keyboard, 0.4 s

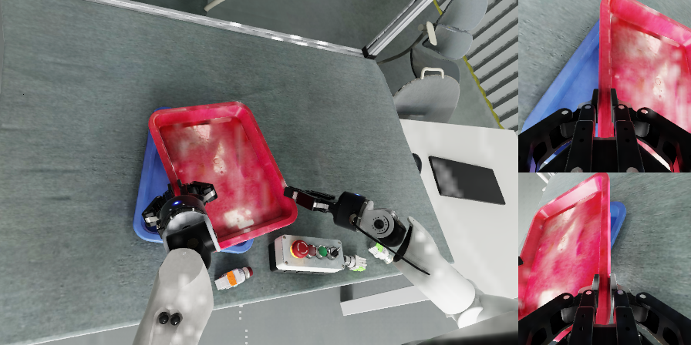R 404 657 354, -63 64 45, 78 49 39, 16. L 145 657 311, 1 69 72, 80 -44 41, 16. Camera 748, 39 79 47, 90 -44 0

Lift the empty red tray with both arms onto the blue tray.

R> a15 f14 q2 x16 L> a14 f13 s8 q2 x16
